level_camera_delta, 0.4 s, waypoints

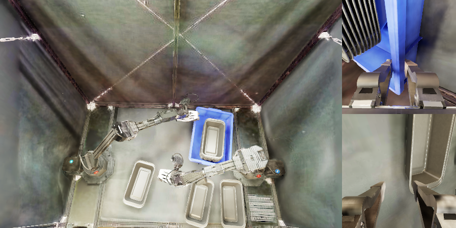R -41 1130 161, -49 86 15, -83 -51 21, 42. L 171 1161 539, 64 74 23, -77 61 18, 16. Camera 1239, 0 90 44, 100 -1 0

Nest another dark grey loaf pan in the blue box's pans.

R428547462500500501501 L500500500500500500484
